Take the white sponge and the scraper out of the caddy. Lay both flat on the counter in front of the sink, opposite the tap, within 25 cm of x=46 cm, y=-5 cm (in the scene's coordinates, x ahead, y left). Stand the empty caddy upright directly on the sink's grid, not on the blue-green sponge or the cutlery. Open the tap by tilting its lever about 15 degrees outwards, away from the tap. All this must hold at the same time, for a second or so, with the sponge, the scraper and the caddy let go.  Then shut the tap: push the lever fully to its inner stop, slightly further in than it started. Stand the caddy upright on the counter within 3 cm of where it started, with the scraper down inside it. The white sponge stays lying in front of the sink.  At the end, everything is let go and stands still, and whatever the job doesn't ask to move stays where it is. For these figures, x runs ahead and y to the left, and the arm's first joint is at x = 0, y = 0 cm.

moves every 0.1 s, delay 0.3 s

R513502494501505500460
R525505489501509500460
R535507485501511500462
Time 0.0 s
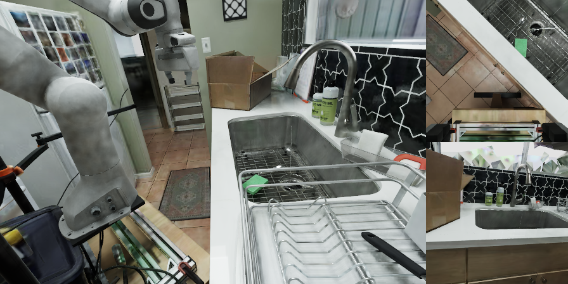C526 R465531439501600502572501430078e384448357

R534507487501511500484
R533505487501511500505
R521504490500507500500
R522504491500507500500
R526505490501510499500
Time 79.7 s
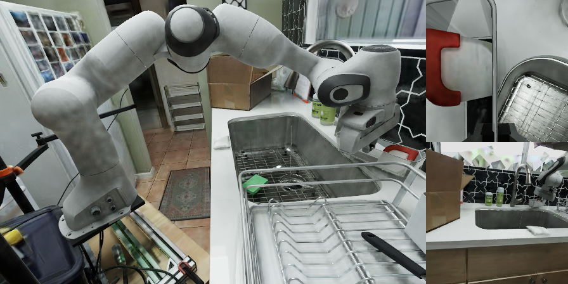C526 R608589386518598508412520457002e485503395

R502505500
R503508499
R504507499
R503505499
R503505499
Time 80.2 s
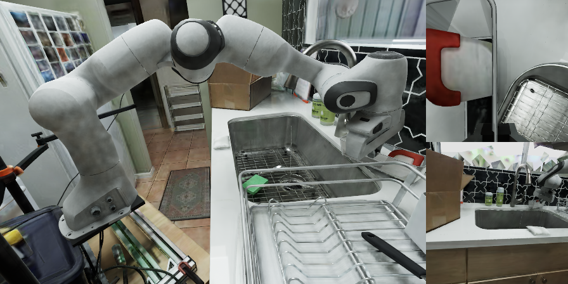C526 R610592386518598509412520457002e487508393

R502503499
R501502499
R499502499
R499502499
R499502499
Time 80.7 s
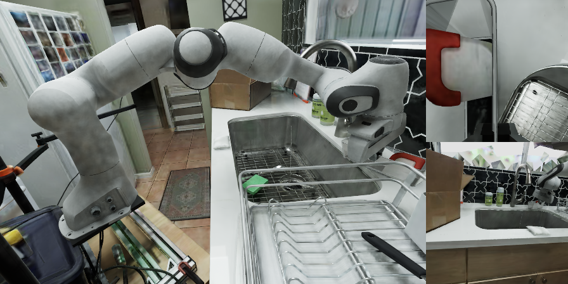C526 R611594386518598509412520457002e488512392

R499502499
R499501499
R499502499
R499501499
R499501499500500501533
R499502499500500501533
R500501499500500500525
hold
R500498500
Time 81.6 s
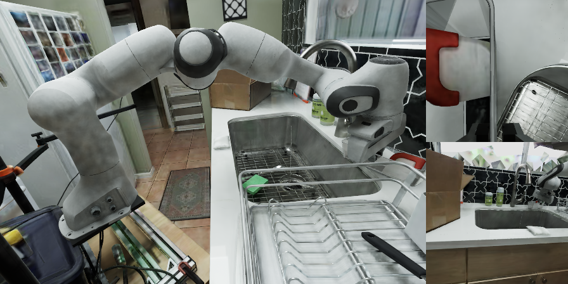C526 R611594386517598509412519457031e488512392

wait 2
R500498500
hold
R498491499
R497484498
R493470498
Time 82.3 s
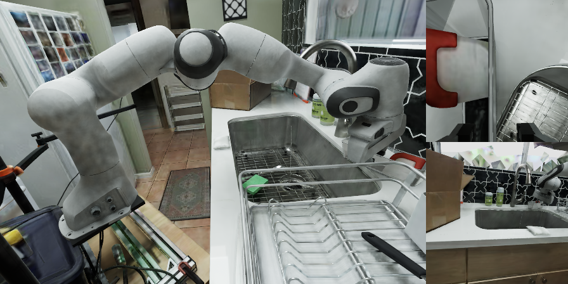C526 R611594386517598509412520457035e487510392

R490464498
R482459499
R478457500
R473456501
R473455502
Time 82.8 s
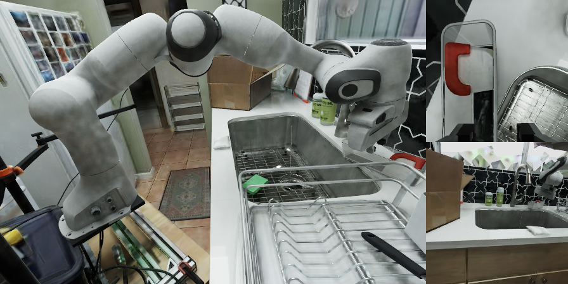C526 R608580385518598509412520457035e484498394

R483475500
R494494499
R501507497
R502503499
R501496500
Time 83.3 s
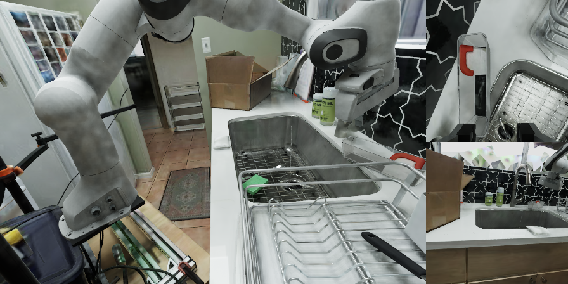C526 R598563386517598509412519457035e475480397

R500497500
hold
hold
hold
hold
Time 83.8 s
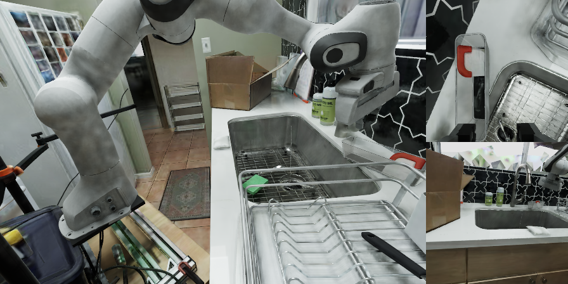C526 R599564386518598508412519456035e476481397

hold
hold
hold
hold
hold
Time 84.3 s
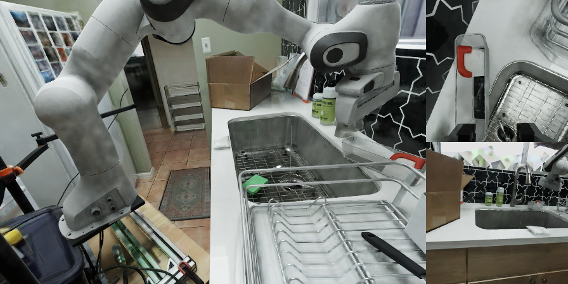C526 R599564386517598508412519457035e476481397

hold
hold
hold
hold
hold
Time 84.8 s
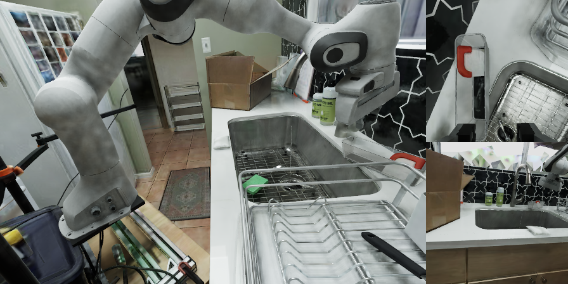C526 R599564386517598509412519457035e476481397

done
